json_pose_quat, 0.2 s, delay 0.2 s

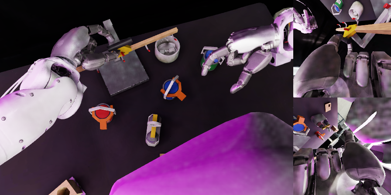R 357 -166 243, -48 60 -64, -82 -57 8, 68, tips -51 -60 196, -48 -145 201, -24 -81 96, -2 -80 90, 17 -88 80. L 530 68 252, 10 -76 -64, 99 13 0, 28, tips -43 77 187, -41 119 192, -24 86 93, -4 87 86, 15 92 76. Camera 187 88 795, 31 -10 -94, -31 -95 0
{"right": {"position": [0.357, -0.166, 0.243], "rotation": [0.163, -0.794, 0.436, 0.392], "gripper": 0.068, "thumb": [-0.051, -0.060, 0.196], "index": [-0.048, -0.145, 0.201], "middle": [-0.024, -0.081, 0.096], "ring": [-0.002, -0.080, 0.090], "little": [0.017, -0.088, 0.080]}, "left": {"position": [0.530, 0.068, 0.252], "rotation": [0.320, 0.599, 0.679, -0.280], "gripper": 0.028, "thumb": [-0.043, 0.077, 0.187], "index": [-0.041, 0.119, 0.192], "middle": [-0.024, 0.086, 0.093], "ring": [-0.004, 0.087, 0.086], "little": [0.015, 0.092, 0.076]}}

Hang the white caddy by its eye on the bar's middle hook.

{"right": {"rotation": [0.163, -0.794, 0.436, 0.391], "gripper": 0.067, "index": [-0.048, -0.144, 0.201]}, "left": {"position": [0.530, 0.068, 0.258], "gripper": 0.032, "index": [-0.042, 0.120, 0.192]}}
